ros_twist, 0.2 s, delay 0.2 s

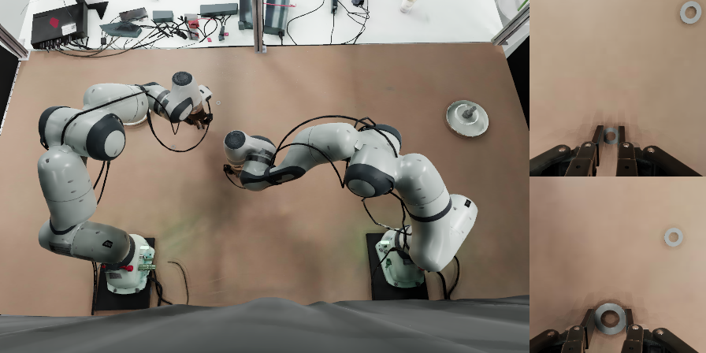R 315 93 17, 1 0 -100, 0 -100 0, 36. L 553 279 13, 0 1 -100, 1 -100 -1, 18. Camera -143 -3 1309, 33 0 -95, -2 -100 -1

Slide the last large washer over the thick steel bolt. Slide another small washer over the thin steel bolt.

right_twist: {linear: {x: 0.038, y: -0.147, z: 0.028}, angular: {x: 0.00, y: 0.00, z: 0.00}}
right_gripper: {position: 0.000}
left_twist: {linear: {x: 0.001, y: 0.001, z: 0.021}, angular: {x: 0.00, y: 0.00, z: 0.00}}
left_gripper: {position: 0.000}
